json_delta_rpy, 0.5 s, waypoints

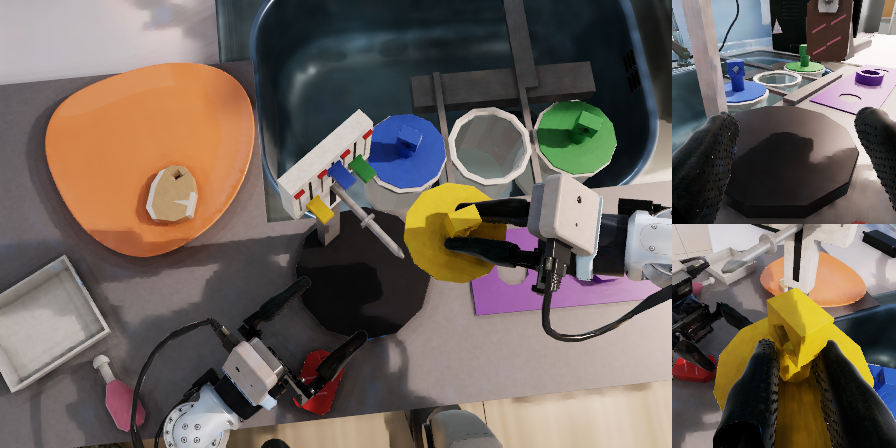R 283 -109 197, 44 82 -35, 88 -47 0, 20. L 262 26 77, 44 -90 4, -90 -44 0, 69. Camera 163 45 803, 25 -7 -97, -28 -96 0

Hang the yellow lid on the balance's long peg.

{"right": {"position": {"x": -32.7, "y": 35.1, "z": 0.3}, "rotation": {"roll": -0.3, "pitch": 0.3, "yaw": 16.7}, "grip": 0.11}, "left": {"position": {"x": -0.1, "y": -0.2, "z": 0.2}, "rotation": {"roll": -0.1, "pitch": 0.0, "yaw": 0.0}, "grip": 0.89}}
